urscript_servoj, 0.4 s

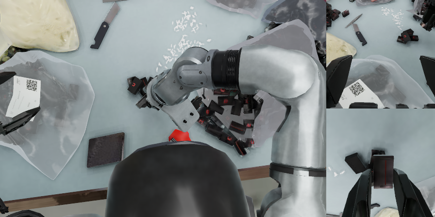R joints -111 -32 98 1 -36 -39 38, 238 28 66, 9 20 -98, -65 76 10, 22. L joints -3 74 22 18 -47 8 -84, 250 276 160, 48 -78 -39, -85 -53 2, 82. Camera 109 18 698, 16 -1 -99, -9 -100 0
servoj([-1.9374, -0.5518, 1.7177, 0.0236, -0.6327, -0.6891, 0.6596]) # right
rq_move(185) # right
servoj([-0.0567, 1.2855, 0.3880, 0.3227, -0.8229, 0.1326, -1.4672]) # left
rq_move(0) # left

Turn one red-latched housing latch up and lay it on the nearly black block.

servoj([-1.8711, -0.7362, 1.5846, -0.0546, -0.8814, -0.7371, 0.2725]) # right
rq_move(226) # right
